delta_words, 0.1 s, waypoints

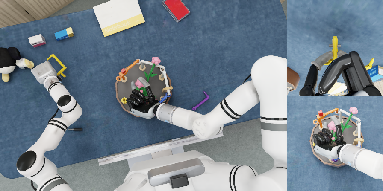R -23 764 126, -15 8 99, -51 85 -15, 46, tips -23 95 123, -38 135 140, -30 83 79, -44 83 63, -60 81 54. L -393 957 187, 30 94 19, -70 8 71, 10, tips 15 101 114, 42 112 136, 32 81 77, 43 81 61, 56 86 48. Camera 1008, 0 99 10, 100 0 0

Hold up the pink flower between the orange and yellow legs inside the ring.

R away 1 tipaway 0 open 6t500501499i500499500 L right 24 up 12 away 5 tipaway 11 cw 3 tipright 4 close 10t500500500i500500500
